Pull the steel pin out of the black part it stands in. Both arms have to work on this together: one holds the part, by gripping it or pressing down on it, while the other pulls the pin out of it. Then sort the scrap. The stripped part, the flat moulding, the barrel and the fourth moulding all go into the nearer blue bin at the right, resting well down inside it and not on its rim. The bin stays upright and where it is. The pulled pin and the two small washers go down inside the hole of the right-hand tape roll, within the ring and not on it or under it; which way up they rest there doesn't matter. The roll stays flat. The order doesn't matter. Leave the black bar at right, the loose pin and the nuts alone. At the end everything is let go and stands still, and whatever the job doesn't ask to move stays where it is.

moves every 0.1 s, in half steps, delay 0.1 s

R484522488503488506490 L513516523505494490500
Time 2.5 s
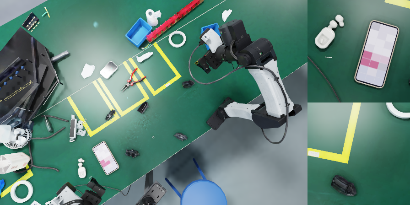C582 R558679325464588531565500576098 L438680194466589531565499576098

R467544479507478513490 L528530545509488481500
R464550470505472514495 L529532549511484479500
R459548459505468517491 L529534555514478476495
R454550456508464520491 L530536559514474474495
R450558451508460520487 L536540565513470469495
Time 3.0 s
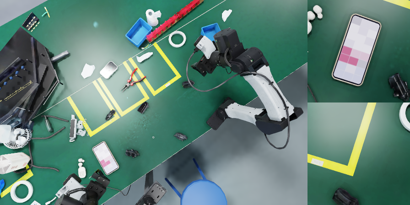C582 R553688324455583532556499583083 L444686202474591533560489579095

R451560450508458520491 L537542567511468468500
R450560448508458520488 L537542567510466466500
R450560448508458520491 L540542567508466468500
R450560448506458519488 L540542567507464466494
R451560447505456517491 L541542568504464466494
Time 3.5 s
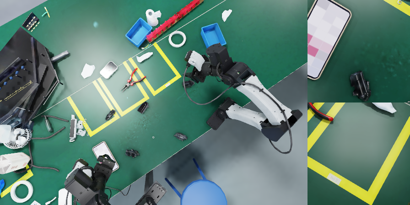C582 R543702318438574526535497594062 L451695215485593533544477587090

R453560446505456517488 L540542567503462468495
R453560446505456517491 L541542568503462468500
R453560446504456516487 L541542565501460469500
R453562446502456514491 L543542567498458469500
R454568444500456511488 L544544565497458470495
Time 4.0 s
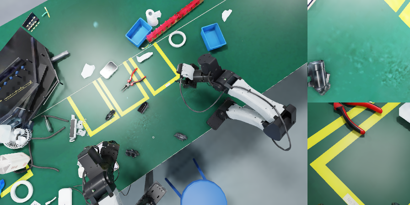C582 R533715312425565514512492599042 L459704228496595530522471593084

R456570443497458511491 L543542567495456472495
R456566443497458511487 L541538568497456473495
R458566443495458510491 L538534571498454474500
R456562440497456511487 L537528575500454476500
R452560439498454513491 L536522578501452477500
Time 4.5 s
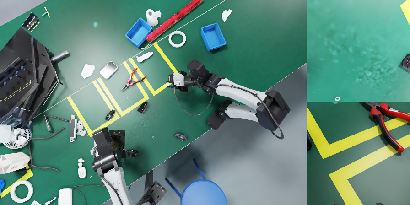C582 R523728305419558497489490599021 L468717239506597523494477597077

R449552433495456507493 L536518581501452480494
R448546431493458501500 L538520582501452480494
R440528432493462501500 L538520582501450480495
R426506443496466504500 L539522581501450480500
R439492458498474507500 L541522582501456483500
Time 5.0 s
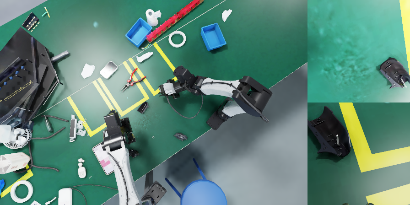C582 R513741294423558475465493593012 L475726252511597521466484593070

R457488471498482507500 L540524585502460485500
R473486479498486507500 L539524581502466485500
R479486484497490506500 L535520574503478489500
R484486485497492506500 L530514565505490493500
R486488488497492506500 L527508559504498496500
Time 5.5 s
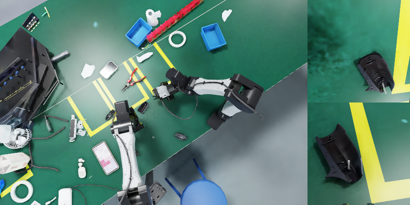C582 R507741290424558469458493590012 L483734264514597519448490585070

R488488490497494506500 L521502549506500497500
R488488490497494506500 L520500542506500497500
R488486490497494506500 L517498536506500497500
R492490491498494504500 L515496537506502497500
R495494494 L516498535506502497500
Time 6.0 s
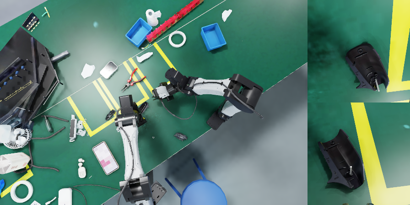C582 R506740289424556467456492589012 L486737270514597519449491585070

R497498497 L514498533506502497500
L516498532506502497500
L516498532506502497500
L514494527506502497500
L510492523506500497500
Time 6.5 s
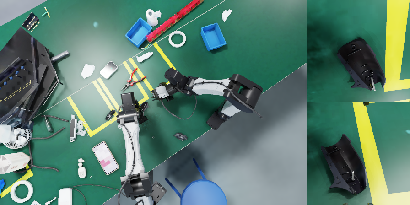C582 R505740289424556466455493589012 L487739273514597519450491586070

L509490522506500497500
L508490520506500497500
L508490520506500497500
L508490520506500497500
L508492514
L507496510
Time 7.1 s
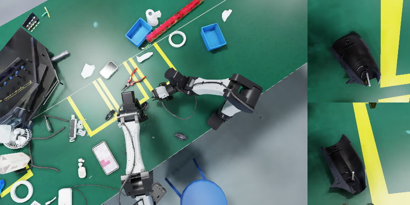C582 R505740289424555466455493589012 L488738275515597521450489586070

L503498506
hold
hold
hold
R500502506 L503528503494492500500
R500502511499502499500 L504552504489486497500
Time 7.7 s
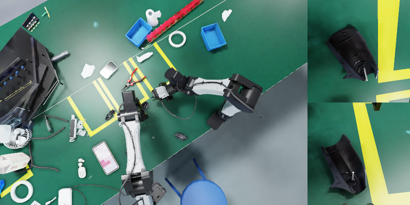C582 R505740289424555466455492589012 L488738276516596521450489586070

R501504516 L506566503486484497500
R501502513 L503548500490488498500
R504504507 L500534500492492500500
R507504507 L499526501494496500500
R507504507 L500532500493498501500
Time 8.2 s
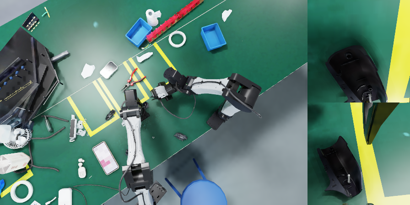C582 R504740289424555466454492589012 L489748276517597516444496583070

R507504507 L500524497493498501500
R507504507 L499518499
R505502506 L497514500
R504500504 L499518499496500501500
L497522497494500503500
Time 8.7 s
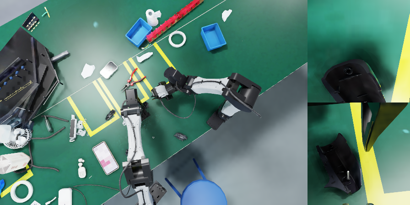C582 R505740290424556466455493589012 L490752277517598514443498582070

L499520496494500503500
L499516496
L499512499496500501500
L496510498
L497508497
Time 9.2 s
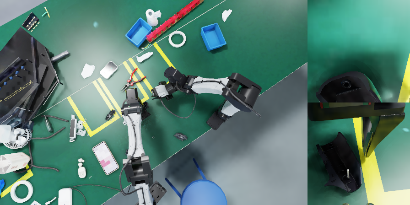C582 R505740290424556466455493589012 L490755277517598512443500582070

L496504496
L496502496
L496502496
L497504494
L497502494
L497502494
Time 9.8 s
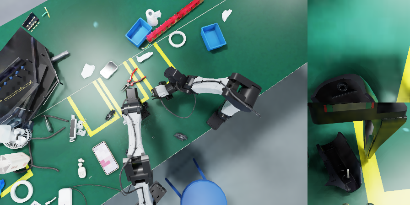C582 R505740290424556466455493589012 L490756278517598512443500582070

L497502497
hold
L499502499500500500495
L499500499500500500495
L499500499500500500495
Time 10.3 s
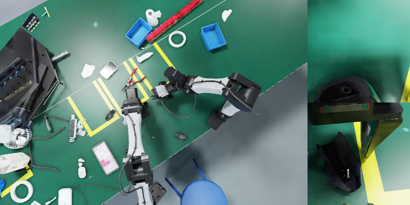C582 R505740290424556466455493589012 L490756277517598511443501582066

L499500499501500501495
L499500499500500500495
L500500497500500500495
L499500499500500500495
L499500499500500500495
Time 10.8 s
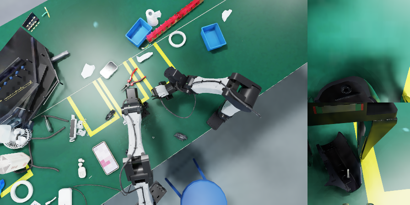C582 R505740290424556466455493589012 L490756277517598511443501582057

L500500497500500500495
L500500497500500500495
L499500496499500501495
L499500496499500501495
L500500497500500500495
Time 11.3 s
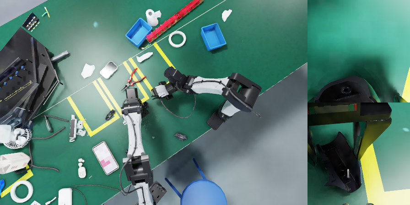C582 R505740290424556466455493589012 L490756277517598511443501582048

L500500497500500500495
L499500499500500500495
L500500497500500500495
L500500497500500500495
L500500497500500500495
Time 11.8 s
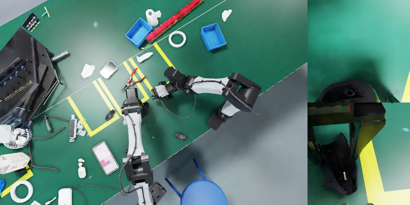C582 R505740290424556466455493589012 L490756277517598511443501582039

L500500497499500501495
L500498497499500501495
L499498499500500500495
L500498500500500500495
L499498499500500500495
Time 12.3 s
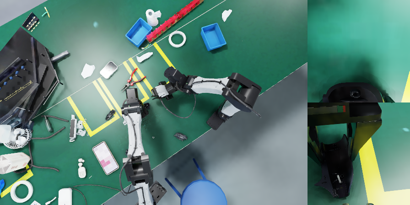C582 R505740290424556466455493589012 L490756277517598511443501582034

L500498500500500500508
hold
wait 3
R487506482500496500500
R474512469500490500500
R476512474501492499500
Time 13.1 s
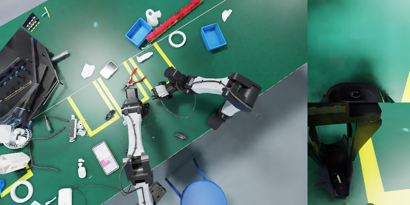C582 R505740290424555466454493589012 L490756277517598511443501582034

R473522468499490496500
R476528468499490496500
R474530466497490494500
R477528469499492496500
R481524477499494496500
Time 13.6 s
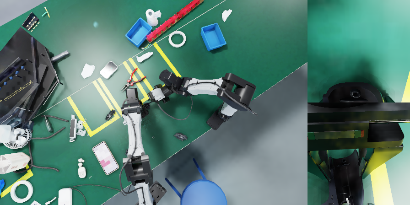C582 R500741285426555461449493586012 L490756277517598511443501582034

R484526480499496496500
R487528482499496493500
R487530482498496491500
R487530482498496491500
R488532481498496491500
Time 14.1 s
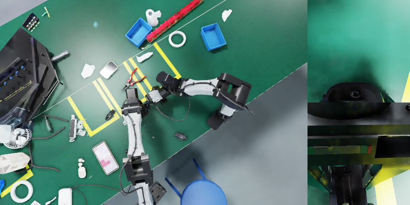C582 R498743283428556459447493584012 L490756277517598511443501582034

R494530481498496491500
R496526484499498493500
R498522489497498494500
R498522489497498494500
R498522489
R498520489
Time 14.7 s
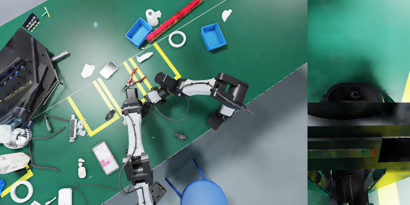C582 R497745282429556458446494584012 L490756277517598511443501582034

R498516489
R499508493
R499504499
hold
R499506501
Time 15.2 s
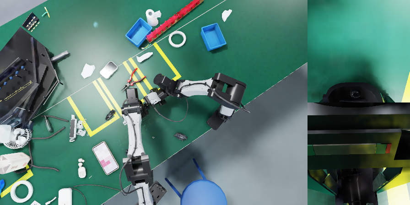C582 R497747281431557456444496583012 L490756277517598511443501582034

R499512501500502497500
R500512500
R500512500
R500512500499500496500
R500510500
